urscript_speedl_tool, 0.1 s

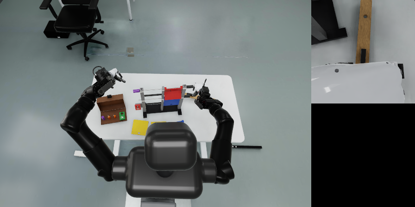R 282 1103 684, -47 87 16, 18 -8 98, 31, tips -54 112 197, -55 179 187, -64 128 153, -84 130 144, -104 131 134. L -207 853 625, 67 70 24, -47 15 87, 41, tips 39 120 193, 43 186 194, 56 130 159, 76 134 150, 96 137 141. Camera 1190, -1 88 47, 100 1 0

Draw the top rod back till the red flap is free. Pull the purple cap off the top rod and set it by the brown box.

speedl(in_tool([0.000, 0.000, 0.000, 0.00, 0.00, 0.00]), a=5) # right
rq_move(159) # right
set_thumb([0.000, 0.000, 0.000]) # right
set_index([0.000, 0.000, 0.000]) # right
set_middle([0.000, 0.000, 0.000]) # right
set_ring([0.000, 0.000, 0.000]) # right
set_little([0.000, 0.000, 0.000]) # right
speedl(in_tool([-0.035, -0.130, 0.086, 0.21, 0.77, 0.60]), a=5) # left
rq_move(150) # left
set_thumb([0.000, 0.000, 0.000]) # left
set_index([0.000, 0.000, 0.000]) # left
set_middle([0.000, 0.000, 0.000]) # left
set_ring([0.000, 0.000, 0.000]) # left
set_little([0.000, 0.000, 0.000]) # left
